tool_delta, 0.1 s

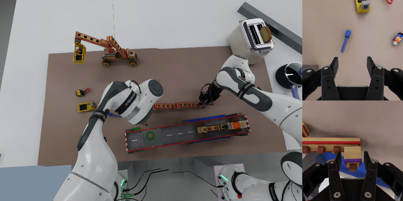R 350 889 187, -27 81 -52, 93 36 7, 47. L -148 774 149, -50 87 -3, -7 0 100, 57. Camera 934, 1 97 23, 100 -1 0

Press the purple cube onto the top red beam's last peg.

R496500498500500500501 L500500500500500500501
